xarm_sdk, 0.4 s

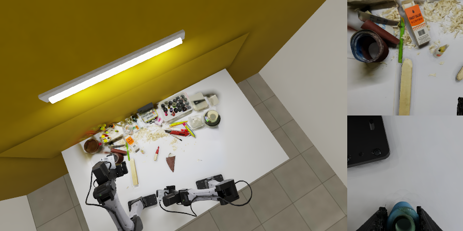R 32 80 67, 14 54 -83, 97 -25 0, 26. L 277 288 297, 44 -4 -90, 0 -100 4, 94. Camera 205 -34 1314, 26 -7 -96, -27 -96 0
right.set_servo_cartesian([32.1, 80.4, 67.4, 179.8, -33.8, 75.8])
right.set_gripper_position(239)
left.set_servo_cartesian([277.0, 288.4, 297.1, 177.5, -25.9, 0.9])
left.set_gripper_position(850)

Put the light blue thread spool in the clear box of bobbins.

right.set_servo_cartesian([81.7, 62.9, 129.6, 179.2, -34.6, 65.0])
right.set_gripper_position(139)
left.set_servo_cartesian([276.9, 288.3, 297.2, 177.5, -25.9, 0.9])
